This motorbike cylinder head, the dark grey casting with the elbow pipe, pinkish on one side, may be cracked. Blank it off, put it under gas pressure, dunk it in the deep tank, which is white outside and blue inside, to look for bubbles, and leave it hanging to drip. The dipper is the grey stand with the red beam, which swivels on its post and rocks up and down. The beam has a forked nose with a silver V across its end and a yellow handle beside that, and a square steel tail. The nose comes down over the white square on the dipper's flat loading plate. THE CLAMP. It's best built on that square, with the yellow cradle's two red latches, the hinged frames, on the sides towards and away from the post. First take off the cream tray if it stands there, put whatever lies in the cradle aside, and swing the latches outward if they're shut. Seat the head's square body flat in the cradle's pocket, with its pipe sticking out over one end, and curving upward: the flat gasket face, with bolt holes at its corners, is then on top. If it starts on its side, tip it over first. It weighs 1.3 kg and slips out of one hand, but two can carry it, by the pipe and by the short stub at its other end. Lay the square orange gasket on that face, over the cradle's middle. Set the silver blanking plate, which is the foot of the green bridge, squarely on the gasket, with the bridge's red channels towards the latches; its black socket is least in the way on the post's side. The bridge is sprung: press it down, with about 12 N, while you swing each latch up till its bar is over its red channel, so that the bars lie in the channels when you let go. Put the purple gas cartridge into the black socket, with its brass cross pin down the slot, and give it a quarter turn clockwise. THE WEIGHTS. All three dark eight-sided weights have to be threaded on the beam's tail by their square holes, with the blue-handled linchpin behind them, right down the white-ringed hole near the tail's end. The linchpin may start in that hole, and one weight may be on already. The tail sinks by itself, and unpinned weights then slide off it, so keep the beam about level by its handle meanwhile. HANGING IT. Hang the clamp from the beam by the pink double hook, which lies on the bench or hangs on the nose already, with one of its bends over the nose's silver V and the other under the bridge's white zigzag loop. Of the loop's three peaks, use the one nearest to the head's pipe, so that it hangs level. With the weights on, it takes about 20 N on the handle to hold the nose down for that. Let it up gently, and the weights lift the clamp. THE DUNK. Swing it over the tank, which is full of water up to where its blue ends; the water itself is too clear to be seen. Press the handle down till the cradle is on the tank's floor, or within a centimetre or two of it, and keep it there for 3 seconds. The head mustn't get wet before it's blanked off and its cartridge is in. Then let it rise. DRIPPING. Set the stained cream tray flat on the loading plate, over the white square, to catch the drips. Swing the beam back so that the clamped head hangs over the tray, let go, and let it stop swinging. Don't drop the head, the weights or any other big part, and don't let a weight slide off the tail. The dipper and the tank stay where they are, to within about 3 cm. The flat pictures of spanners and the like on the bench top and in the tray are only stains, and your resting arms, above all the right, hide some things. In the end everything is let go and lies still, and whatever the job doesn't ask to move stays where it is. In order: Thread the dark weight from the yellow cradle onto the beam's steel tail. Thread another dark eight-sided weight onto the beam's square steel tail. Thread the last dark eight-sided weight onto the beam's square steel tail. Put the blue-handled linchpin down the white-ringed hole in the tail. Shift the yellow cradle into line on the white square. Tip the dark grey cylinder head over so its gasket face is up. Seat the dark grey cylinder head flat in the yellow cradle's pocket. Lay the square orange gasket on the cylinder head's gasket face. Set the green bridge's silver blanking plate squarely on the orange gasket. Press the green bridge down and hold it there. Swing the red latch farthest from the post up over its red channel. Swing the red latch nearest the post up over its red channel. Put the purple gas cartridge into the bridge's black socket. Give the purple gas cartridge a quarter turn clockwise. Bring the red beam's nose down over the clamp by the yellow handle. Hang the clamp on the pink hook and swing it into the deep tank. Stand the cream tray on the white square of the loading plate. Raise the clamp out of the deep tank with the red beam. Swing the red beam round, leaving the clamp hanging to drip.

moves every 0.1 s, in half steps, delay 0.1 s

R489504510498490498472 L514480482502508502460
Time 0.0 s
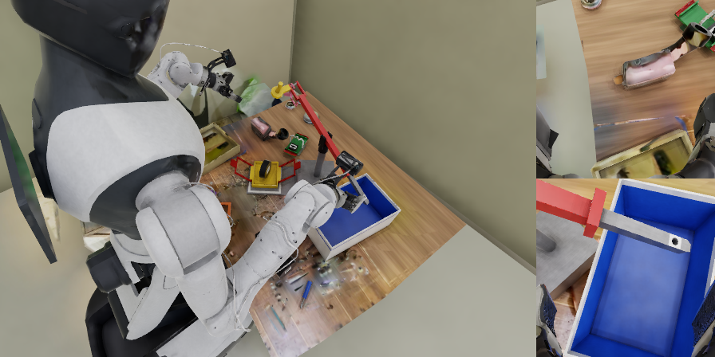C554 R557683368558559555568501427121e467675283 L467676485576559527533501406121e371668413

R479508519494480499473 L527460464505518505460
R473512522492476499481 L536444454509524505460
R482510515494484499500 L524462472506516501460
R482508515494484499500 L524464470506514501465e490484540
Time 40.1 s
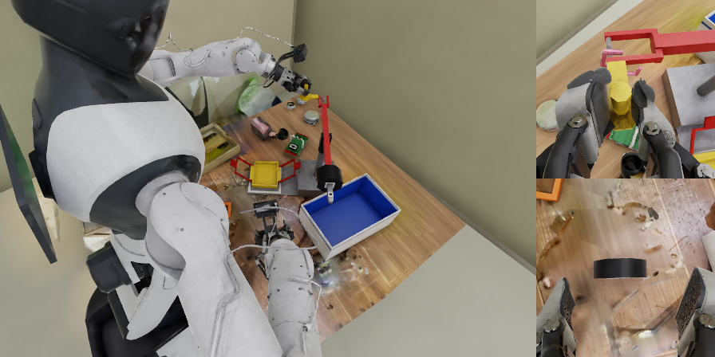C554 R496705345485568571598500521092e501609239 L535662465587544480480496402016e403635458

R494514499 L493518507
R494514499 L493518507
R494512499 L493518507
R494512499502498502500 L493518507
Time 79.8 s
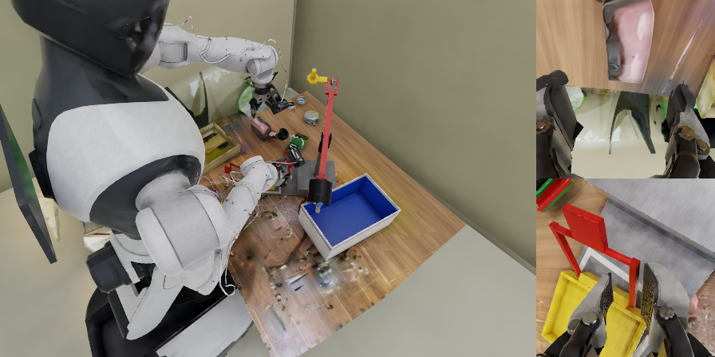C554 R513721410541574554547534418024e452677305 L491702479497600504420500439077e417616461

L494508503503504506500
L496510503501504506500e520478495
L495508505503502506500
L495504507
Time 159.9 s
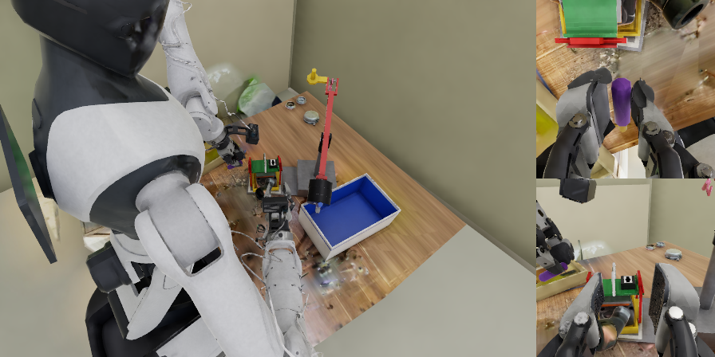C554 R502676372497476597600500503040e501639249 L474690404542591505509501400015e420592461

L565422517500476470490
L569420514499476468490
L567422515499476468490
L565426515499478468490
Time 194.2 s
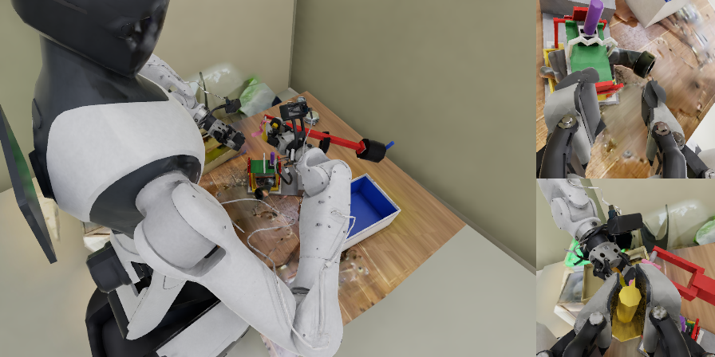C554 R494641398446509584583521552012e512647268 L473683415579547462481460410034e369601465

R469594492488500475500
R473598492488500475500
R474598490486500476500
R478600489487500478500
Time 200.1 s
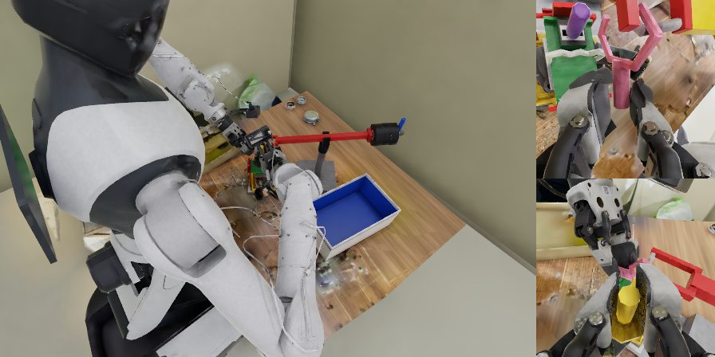C554 R487665399457527586586484548013e505653266 L482685410561566457490453413013e386599468

R502552486485500496500 L498480498496506531490
R502556486485500494500 L500486500498506531490
R502562486487500492500 L500492500500504530490e534490499
R502566486486500490500 L500494500501502532490e538494499
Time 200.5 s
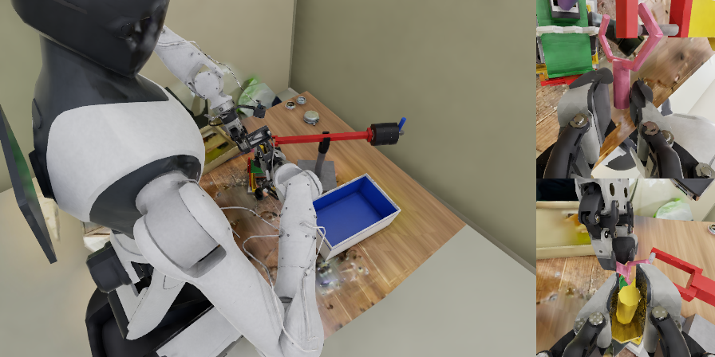C554 R487666399457528586585482549012e504653266 L480684410542578454499450414013e392595468

R502568486487500492500 L501494496499500533490
R504568483486500490500 L502496498499500533490
R504570483484500490500 L504496499500502530490
R504572483484500490500 L506498499500502530490
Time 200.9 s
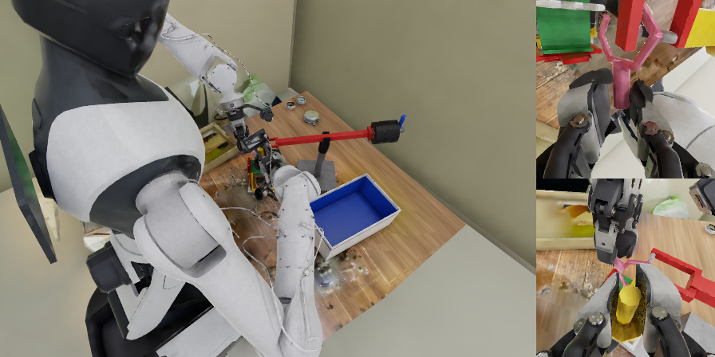C554 R487669399458530586584476549012e504653266 L479684409521586453513450414013e402593467

R506574483486500488500 L508500497501500532490
R506574483486500488500 L508500499501500532490
R507574481484502490500 L510500499501502532490
R507574481486502490500 L510500499501502532490
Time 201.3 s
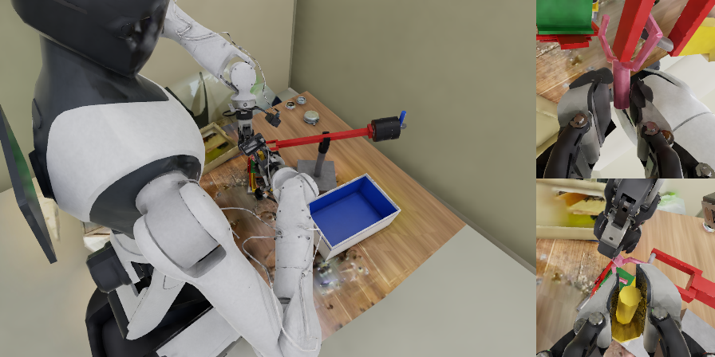C554 R487673399460532586582471550012e504653266 L479684409499588453524454414013e413592464

R507576481486502488500 L512506498501500518490e540516484
R507576481484500488500e503494493 L510514499e516520496
R508574483484500490500e503494495 L506518497
R510572482484502490500 L506514497
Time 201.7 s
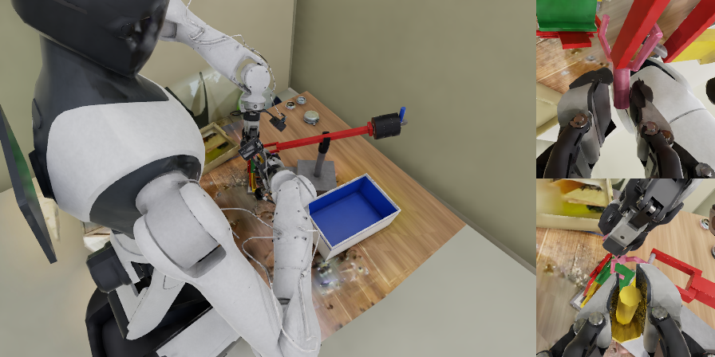C554 R488677399461535585579465550013e503653265 L481687409492588453528457414013e420594461

R507564481485502494500 L504508499
R507562481485502494500 L504508499
R510564482487502492500 L506510499
R508560483487502494500 L504508497
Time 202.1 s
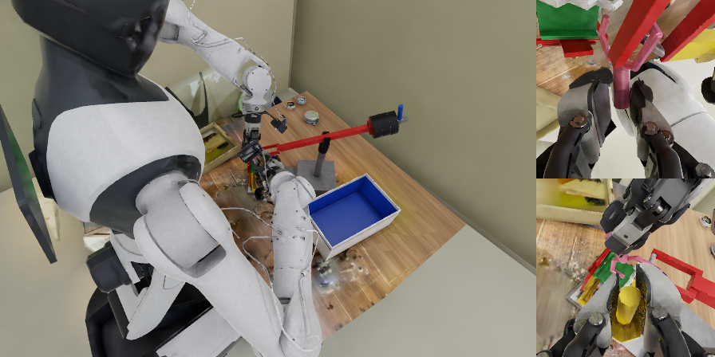C554 R488680399463536585577461550012e504653265 L482689409492588453528457414013e421595461

R508560483485502496500 L502508498
R508558483485502494500 L502512498
R508556483487502496500 L502510498
R507552481488502498500 L502504498
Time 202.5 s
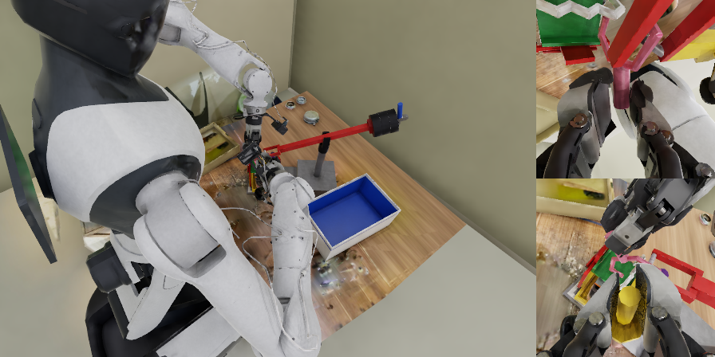C554 R488681399464537585577460550012e504654266 L482690409492588453528457414013e422596460

R507550481486504498500
R505550481486504498500
R505550481486502498500
R505548481486502498500
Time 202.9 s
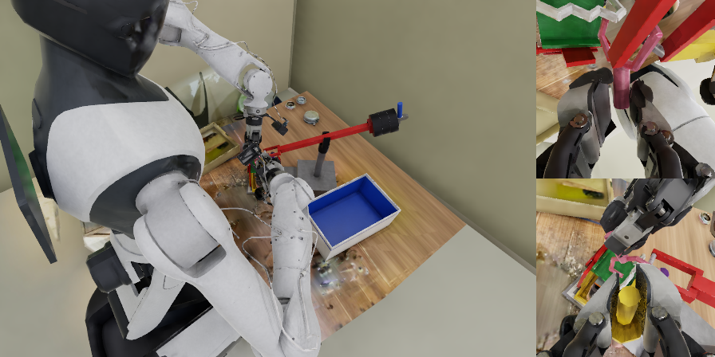C554 R488682399464537586577460550012e503654265 L482691409492588453528457414013e422597460

R505548481486502498500
R505548481488502498500
R505548481487502496500
R505548481486502498500 L500506500500500486490
R506548483486502498500 L500514502500498472490
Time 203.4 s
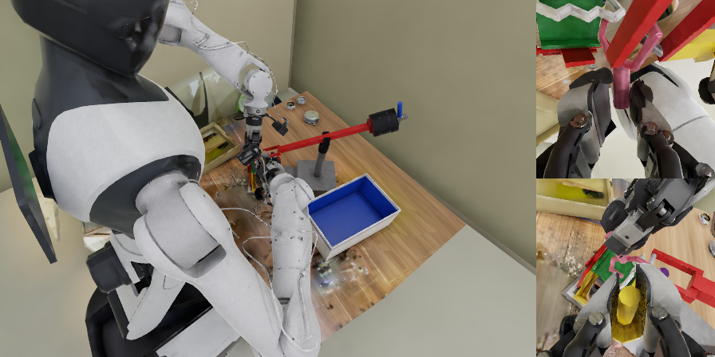C554 R488682399464537586577460550012e503654265 L483691409494588453527456414013e421597461

R506548483486502498500 L496516501499498466490
R508548483488502498500 L494516499499498468490
R508546483488502498500 L493510497499498482490
R506546483488502498500 L493510497500498484490
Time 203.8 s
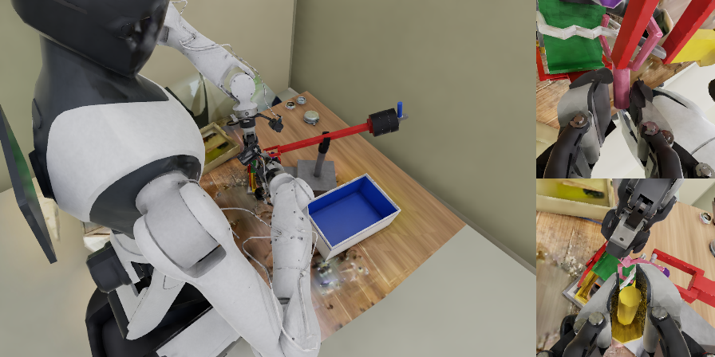C554 R488682399464537585577460550012e503654265 L483694409515587454518452414013e411599465

R506546483486502498500 L502510500501498478490
R508546483486502498500 L496512499499498480490
R508546483488502498500 L498512498499500478490
R505546481488502498500 L500512498500500474490
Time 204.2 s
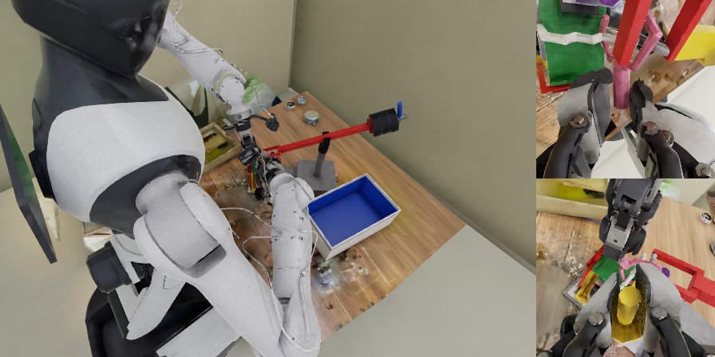C554 R488682399464538585577460550012e503654266 L485695409531584455509450414013e405601467

R508546483488502498500 L496510499499500482490e465524507
R508546483488502498500 L493506497497500494490e480516503
R508546483488502498500
R508546483488502498500 L500500502500498500514
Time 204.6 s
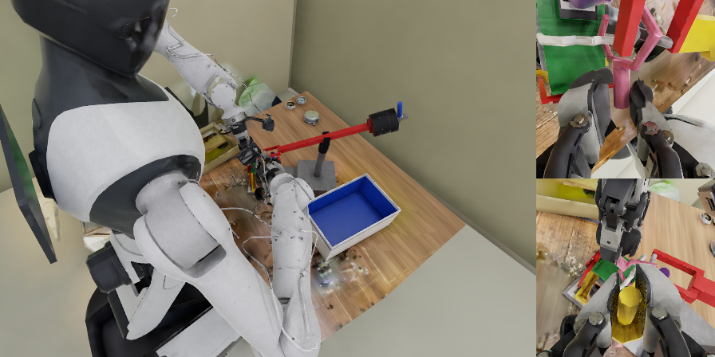C554 R488682399464538585577460550012e503654265 L484697409537581454505449414013e401603467

R505546481488502498500 L500500502500498500514
R507546481488502498500 L500500502500500500512
R508546483488502498500
R506546483486502498500
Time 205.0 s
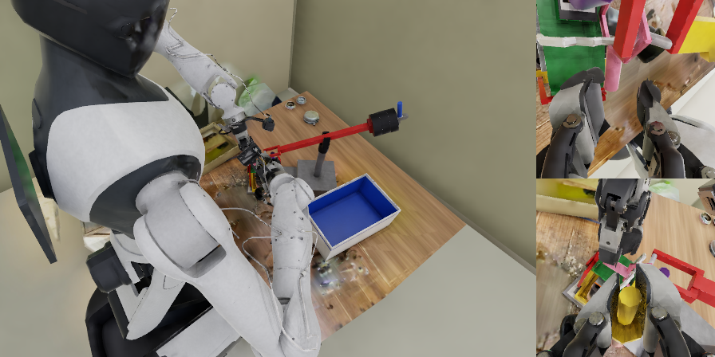C554 R488682399464537585577460550012e503654265 L484697409537581454505449414026e401603467

R506546483486502498500
R506546483488502498500
R506546483488502498500
R506546483488502498500
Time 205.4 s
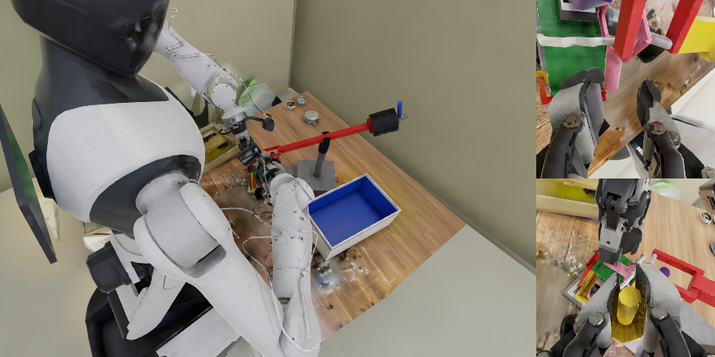C554 R488682399464538585577460550012e503654265 L484697409537581454505449414026e400603467

R506546483488502498500
R506546483488502498500
R506546483488502498500
R506546483488502498500
R506546483488502498500
R506546483488502498500
R506546483488502498500
R506546483488502498500
R506544483488502498500 L481480511
R506544483488502498500 L461458522
R506544483488502498500 L453446527
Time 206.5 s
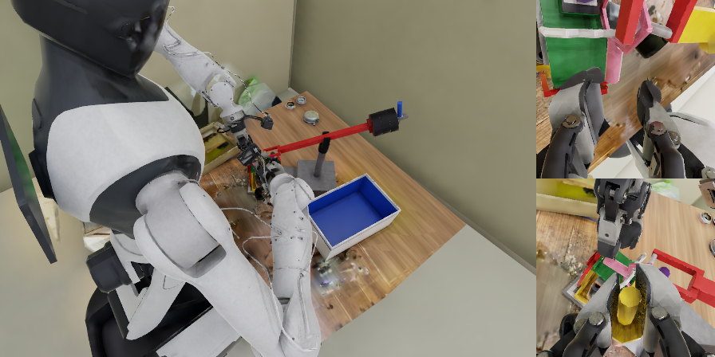C554 R488682399464538585577460550012e503654265 L480693411537581454505449414026e396602468

R506544483488502498500 L455446527
R504536483486502502500 L474468516
R503528481487502508500 L493488505
R501522482487502508500
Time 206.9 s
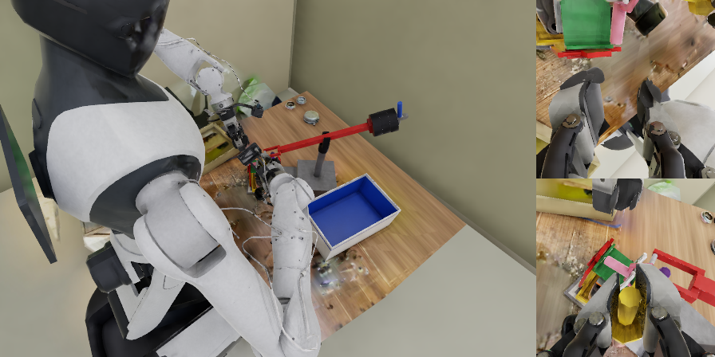C554 R488682399463537585578462550012e503653265 L475687415537581454506449414026e386598468

R501520482489502506500
R502520484489500506500
R502520484489500508500
R502518486489500506500
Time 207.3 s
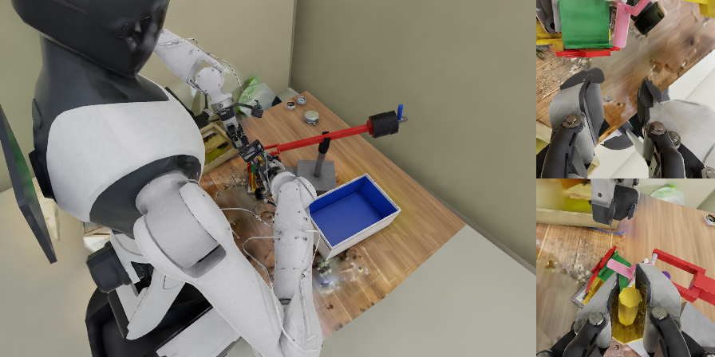C554 R487678398460534585581469550012e504653265 L475687415537581454505449414026e386598468

R502520486488502504500
R502520488492500501500
R501520492494500499500
R501520494494500499500
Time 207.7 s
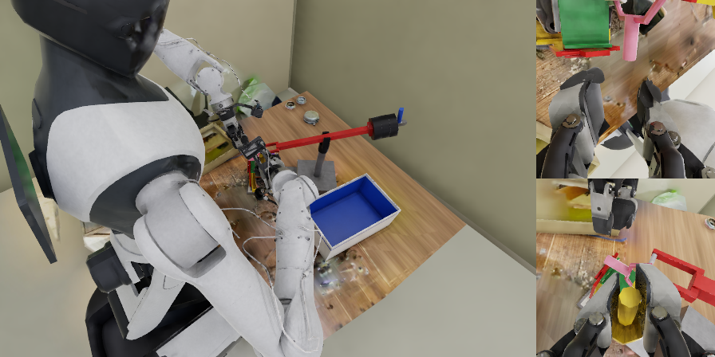C554 R487675398459533585581471550012e504653265 L474687415537581454505449414026e386598468

R499518494494500499500
R499514494494500501500
R499508494494500503500
R497506494495500505500
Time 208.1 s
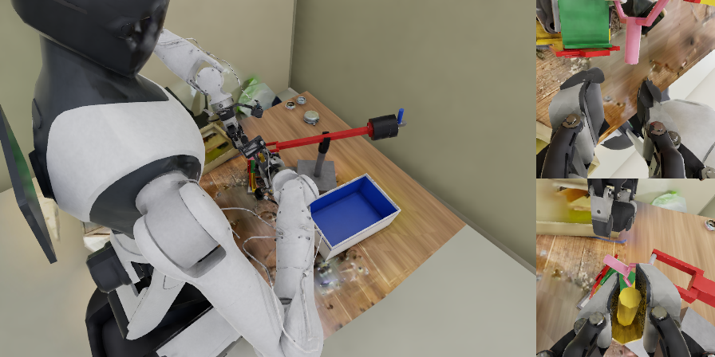C554 R487674398459533585582472550012e504653265 L474687415537581454505449414026e386598468

R497502496497500505500
R499500496497500505500
R497498494497500505500
R499502494
